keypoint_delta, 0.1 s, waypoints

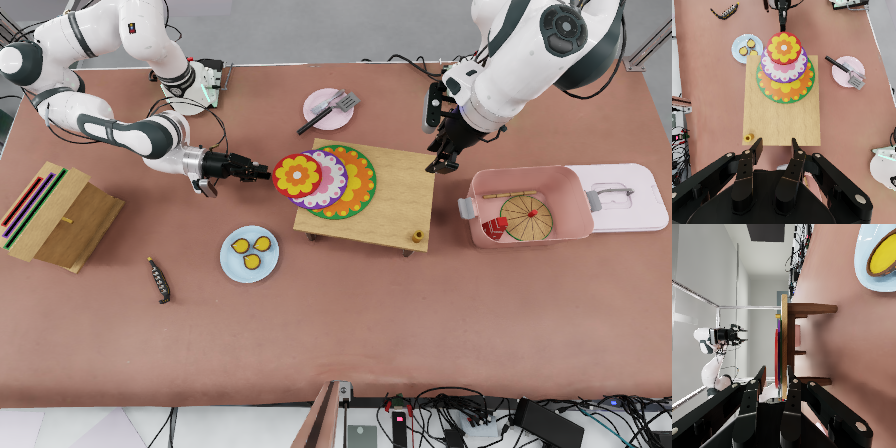R -229 870 478, 98 1 -18, -1 100 0, 36. L 200 664 395, -24 97 5, 18 0 98, 51. Camera 1046, -2 94 34, 100 2 0

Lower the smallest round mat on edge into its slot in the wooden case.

R501496504500503498501494499 L499500501501500495503501504
